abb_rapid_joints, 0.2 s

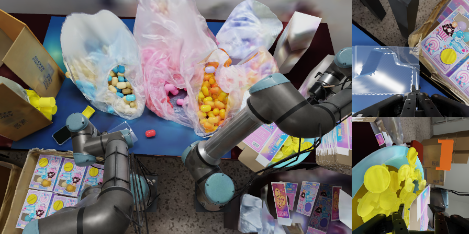R joints 32 -51 64 -42 -105 -104, 306 -535 197, -66 58 -47, -41 23 88, 46. L joints 105 -107 149 -132 -90 -20, 224 368 44, -1 0 -100, -58 82 0, 1. Camera -103 0 1209, 38 0 -93, 0 -100 0
T_ROB_R: MoveAbsJ [32.1,-51.2,63.8,-41.8,-104.6,-103.6], vmax, fine, tool0;
T_ROB_R: g_MoveTo 46.1;
T_ROB_L: MoveAbsJ [105.4,-106.6,148.6,-131.9,-90.0,-19.9], vmax, fine, tool0;
T_ROB_L: g_MoveTo 1.3;

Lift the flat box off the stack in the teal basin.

T_ROB_R: MoveAbsJ [31.9,-52.2,65.7,-42.6,-104.8,-103.8], vmax, fine, tool0;
T_ROB_R: g_MoveTo 46.2;
T_ROB_L: MoveAbsJ [105.4,-106.6,148.6,-131.9,-90.0,-19.8], vmax, fine, tool0;
T_ROB_L: g_MoveTo 0.0;
